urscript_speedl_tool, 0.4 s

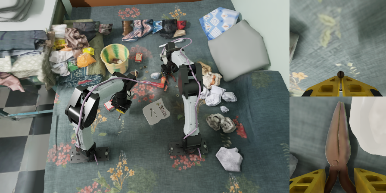R 147 967 668, -6 98 17, 93 -1 38, 34. L -134 923 381, -9 97 -24, 91 -2 -41, 3. Camera 981, 0 89 46, 100 1 0

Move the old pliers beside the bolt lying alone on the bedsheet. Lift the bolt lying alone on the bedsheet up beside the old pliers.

speedl(in_tool([-0.004, -0.019, -0.080, 0.06, -0.01, -0.18]), a=5) # right
rq_move(208) # right
speedl(in_tool([0.045, -0.123, -0.058, -0.14, 1.06, 0.54]), a=5) # left
rq_move(255) # left
